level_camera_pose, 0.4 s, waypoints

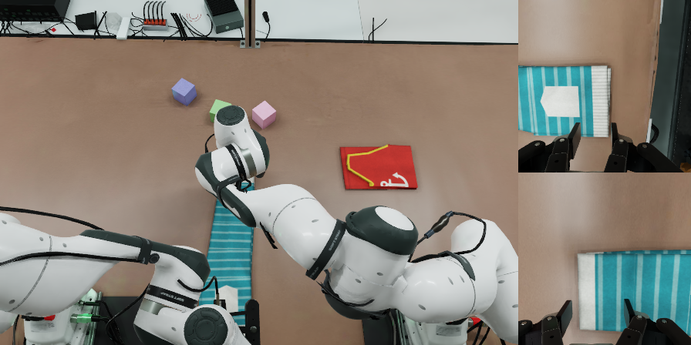R -60 1100 508, 0 100 -2, -1 -2 -100, 65. L -76 1015 49, 1 100 3, 2 3 -100, 39. Camera 1145, 1 90 44, 100 -2 0
R485775377500600498499498400065 L481754262501600503502503400039

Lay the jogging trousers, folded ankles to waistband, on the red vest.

R482783380500600500501500400065 L477745266500600500500500400040
